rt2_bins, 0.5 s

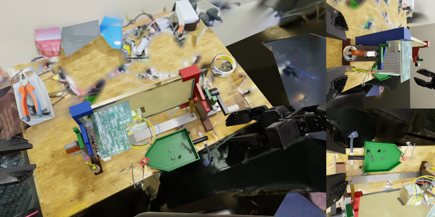R 329 -219 163, 24 58 -78, 91 14 38, 36. L 371 347 181, 15 -85 -50, -99 -17 0, 49. Camera 157 24 823, 40 -9 -91, -21 -98 0

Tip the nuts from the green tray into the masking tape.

0 131 145 89 122 127 125 147 128 128 128 128 128 128 101
